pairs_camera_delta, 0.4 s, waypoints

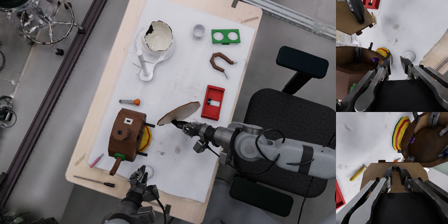R 30 40 934, -75 -23 62, -64 8 -76, 20. L -87 216 911, 14 -39 91, 24 91 35, 26. Camera 1037, 1 -13 -99

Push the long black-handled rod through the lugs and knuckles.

R: position x=-6 y=+7 z=+0 rotation rx=-7.1 ry=-1.2 rz=+5.4 grip=-20 | L: position x=-19 y=+15 z=+9 rotation rx=-5.0 ry=-6.9 rz=+3.9 grip=+1
